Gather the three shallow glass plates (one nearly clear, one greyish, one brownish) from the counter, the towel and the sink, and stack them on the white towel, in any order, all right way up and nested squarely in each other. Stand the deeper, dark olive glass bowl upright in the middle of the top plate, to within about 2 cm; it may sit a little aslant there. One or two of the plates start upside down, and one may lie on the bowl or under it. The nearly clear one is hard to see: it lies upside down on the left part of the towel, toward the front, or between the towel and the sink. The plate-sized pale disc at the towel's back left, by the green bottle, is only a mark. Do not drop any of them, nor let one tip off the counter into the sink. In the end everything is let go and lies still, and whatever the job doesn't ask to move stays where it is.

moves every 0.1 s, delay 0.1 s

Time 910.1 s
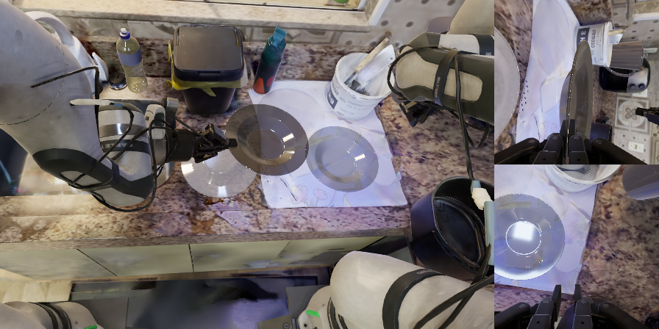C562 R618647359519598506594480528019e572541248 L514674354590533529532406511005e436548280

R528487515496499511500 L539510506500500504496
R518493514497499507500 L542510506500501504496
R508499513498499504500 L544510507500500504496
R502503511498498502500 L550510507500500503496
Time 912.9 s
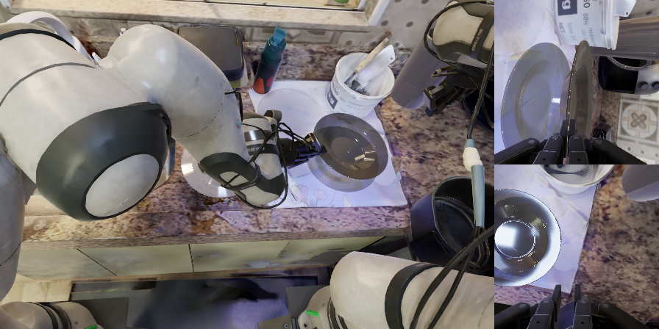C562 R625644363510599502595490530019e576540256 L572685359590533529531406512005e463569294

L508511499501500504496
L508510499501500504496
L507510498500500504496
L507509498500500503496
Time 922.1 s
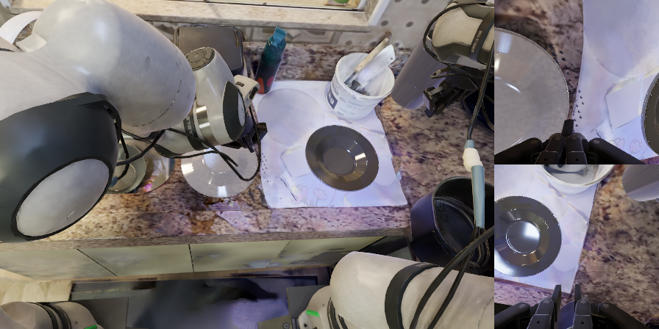C562 R625644363510599503595490530019e576540255 L524696362539592503591461513001e455558287

L508540511502499498500
L508530512503499498500
L507520512503500498500
L493511510503500498500
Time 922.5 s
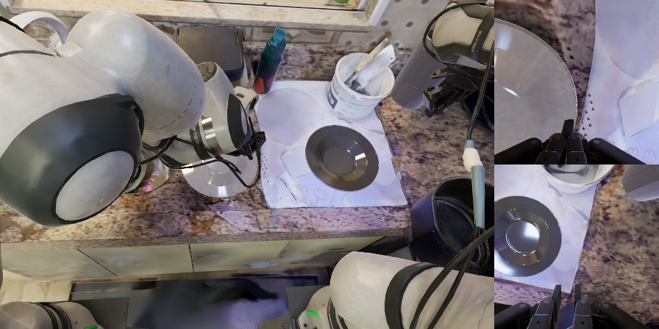C562 R625644363510599503595490530019e576540255 L525704361538592503591462513001e457562291

L479506508503500497500
L465504506502500498500
L456503502
L453500498
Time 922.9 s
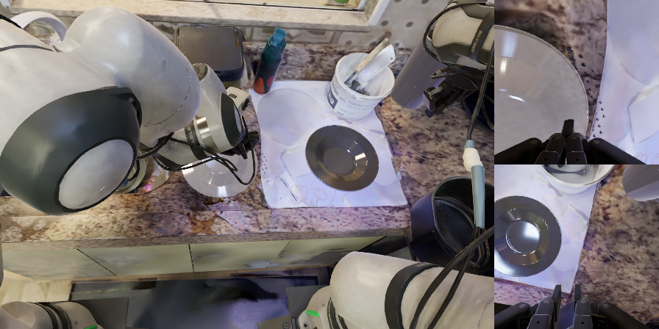C562 R625644363510599503595490530019e576540255 L520706364539592504591461513001e456563293

L451500492
L450500489
L450500488
L463501489
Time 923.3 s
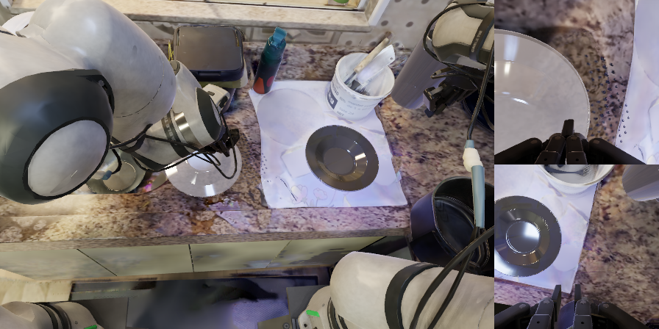C562 R625644363510599503595490530019e576540255 L504706364539592505591461513001e450559292

L478501490
L492483492
L500465493501501497500
L490459493501500493540
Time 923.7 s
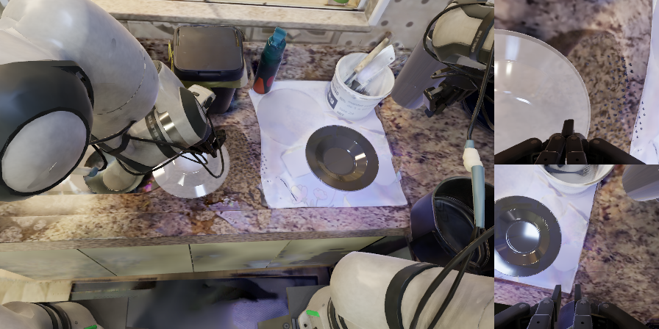C562 R625644363510599503595490530019e576540255 L499704363539592505591461512001e445556290

L478459491501500489540
L462472489501499485540
L452485488503499481540
L456493489503500482534
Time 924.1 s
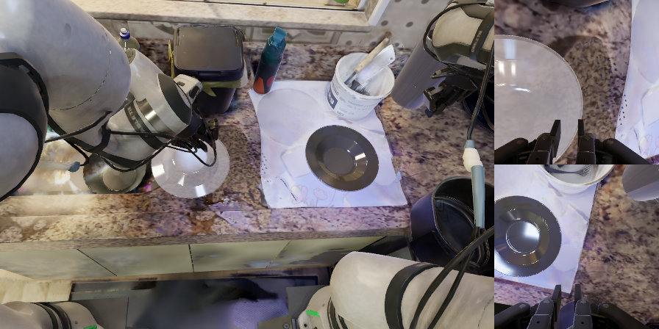C562 R625644363510599503595490530019e576540255 L494695362548588506587452513028e440552285

L458496489504500482524
L460496491505500481515
L464495494505500482505
L461495495505499481500
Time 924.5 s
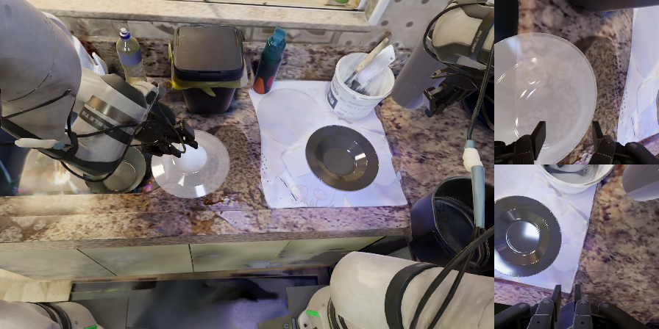C562 R625644363510599503595490530019e576540255 L478695358564577508576436513057e431550285

L459494497506499481500
L463495498506499482500
L462500499506498481500
L461505500506498479500
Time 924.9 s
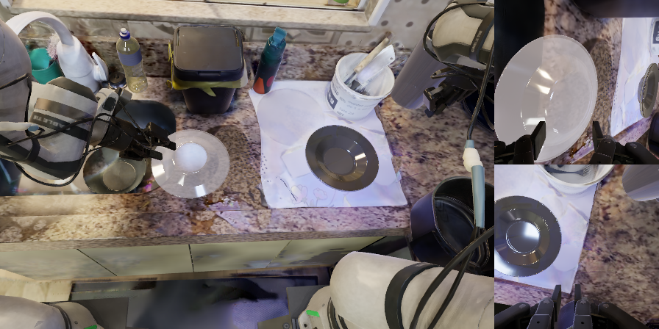C562 R625644363510599503595490530019e576540255 L467693356575565510564424512057e424550287

L470508501505498483500
L471515502505499482500
L473518504506500480500
L480517507505500484500
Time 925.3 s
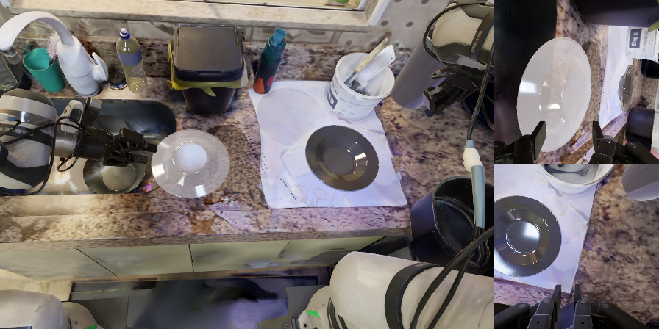C562 R625644363510599503595490530019e576540255 L457694353587548514547412510057e416555294

L480523509505500484500
L484525509505501485500
L487525508506501485500
L490521508505501489500
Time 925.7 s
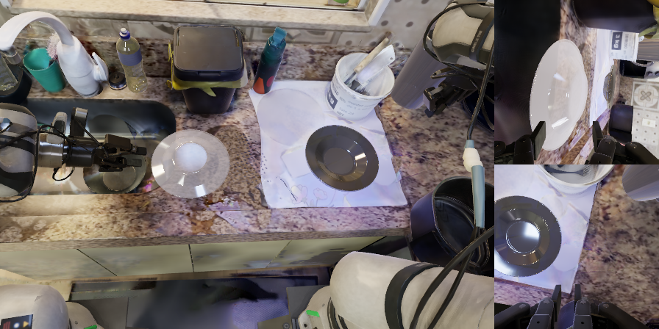C562 R625644363510599503595490530019e576540255 L452698353593534515533406509057e409563303

L490520508505500490500
L492517508505500490500
L492514508505500491500
L492514507505500491500
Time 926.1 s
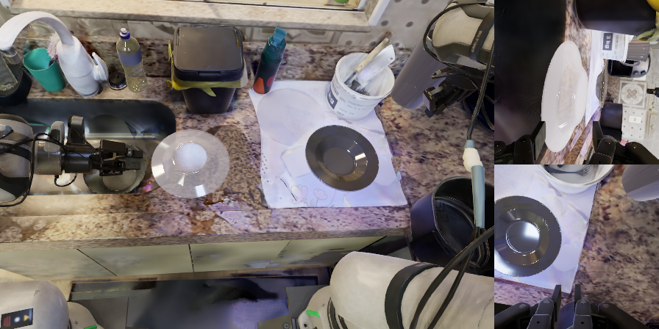C562 R625644363510599503595490530019e576540255 L450702354595526515525403508057e405571309

L492514506505500492500
L492514506505500492500
L492514506505500492500
L494511506505500494500
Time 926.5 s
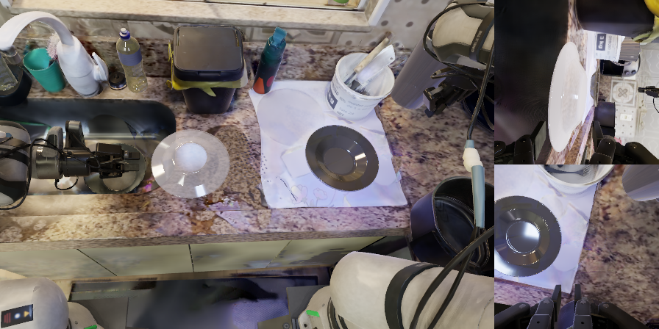C562 R625644363510599503595490530019e576540255 L448704354597518516517402507057e401577313

L496509506505500496500
L498506506505500497500
L500504506504500498500
L500503506504500498500
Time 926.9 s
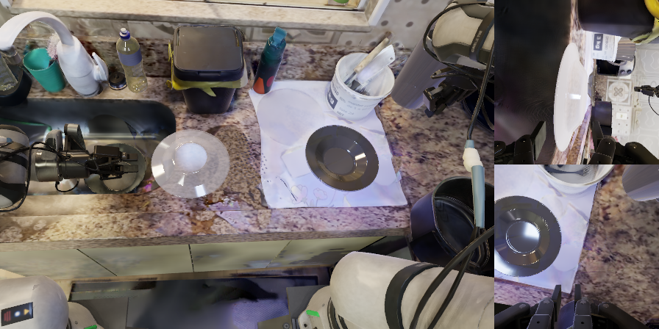C562 R625644363510599503595490530019e576540255 L447706354598516516515401506057e399580314

L499503505504500499500
L499504504503500499500
L499503503
L499502501
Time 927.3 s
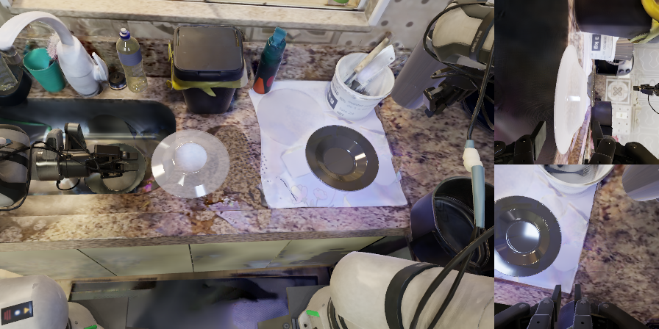C562 R625644363510599503595490530019e576540255 L447706355598515516514401503057e398581314

hold
hold
hold
hold
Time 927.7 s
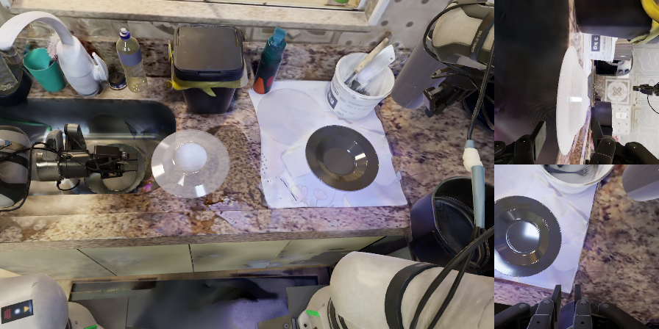C562 R625644363510599503595490530019e576540255 L447707355598514516514401503057e397583315

L507506500
L513512501
L520515502
L524518503
L525516506
L523514508500497503500
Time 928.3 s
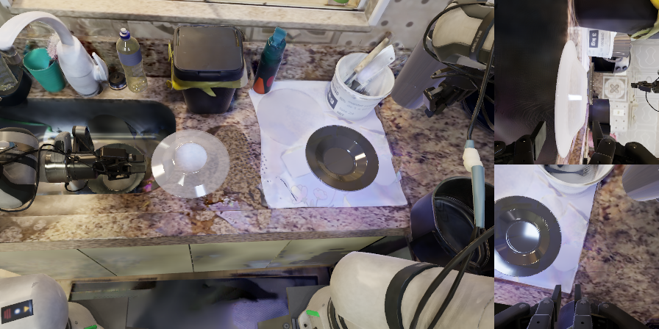C562 R625644363510599503595490530019e576540255 L452708354598511514511401502057e398584316

L520512508500497504500
L514510507500498504500
L511510506500498504500
L510510506499497504500
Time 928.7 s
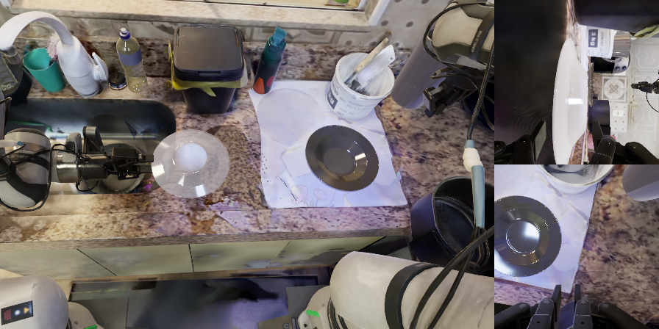C562 R625644363510599503595490530019e576540255 L458709355598510514510401502057e399586317

L510510506499497504500
L512510505499497504500
L513510505499498505500
L512510504499498505500
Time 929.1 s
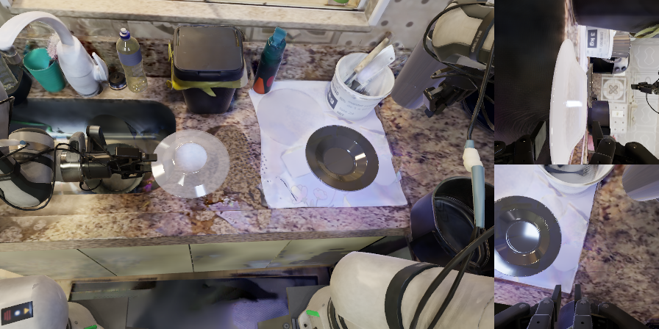C562 R625644363510599503595490530019e576540255 L460709356598510514510400501057e400586317

L508510503499498505500
L505509503499497504500
L503509503499497504500
L502509503499497504500
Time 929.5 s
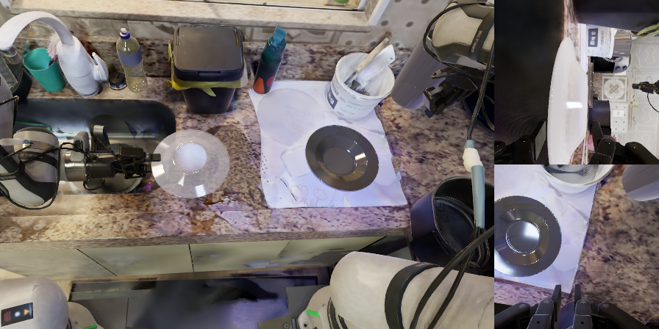C562 R625644363510599503595490530019e576540255 L462709356598510514510401501057e401586318

L502509503499497504500
L503507501499498504500
L503505499499499503460
L501502498500499502460
